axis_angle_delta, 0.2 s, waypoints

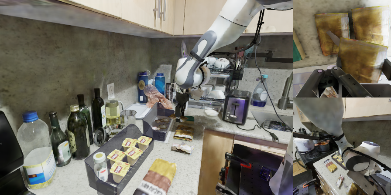R 481 -212 96, 2 -2 -100, -10 100 -2, 67. Camera 200 578 487, 52 -80 -31, -84 -55 1

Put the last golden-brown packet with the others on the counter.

position: -3.6 1.9 -3.6; rotation: -0.06 -0.16 0.99 9.7; gripper: 2.7
